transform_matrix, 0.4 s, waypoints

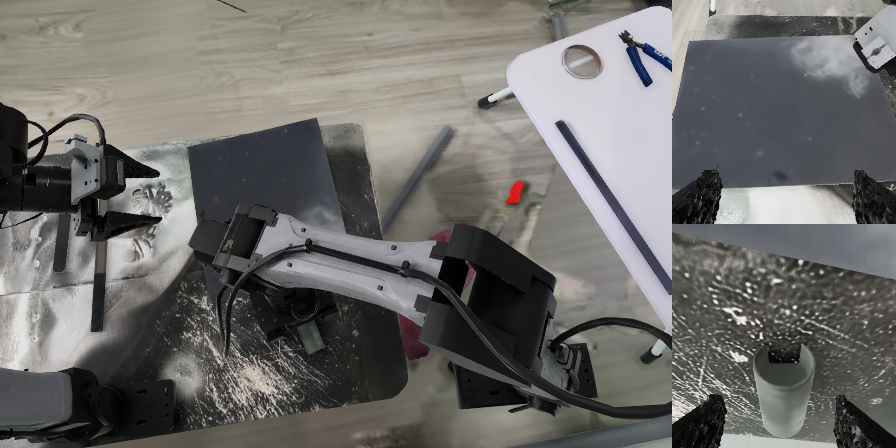R 100 20 33, -35 -14 -93, 34 -94 2, 56. L 279 217 123, 6 -84 -53, -100 -8 1, 67. Camera 55 2 727, 27 -6 -96, -7 -100 4
right matrix: 0.876 0.336 -0.346 0.100 0.307 -0.942 -0.138 0.020 -0.373 0.015 -0.928 0.033; gripper: 0.056
left matrix: 0.047 -0.997 0.064 0.279 -0.529 -0.079 -0.845 0.217 0.847 0.006 -0.531 0.123; gripper: 0.067

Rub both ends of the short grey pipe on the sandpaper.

right matrix: 0.940 0.339 -0.032 0.094 0.338 -0.941 -0.019 0.016 -0.036 0.007 -0.999 0.122
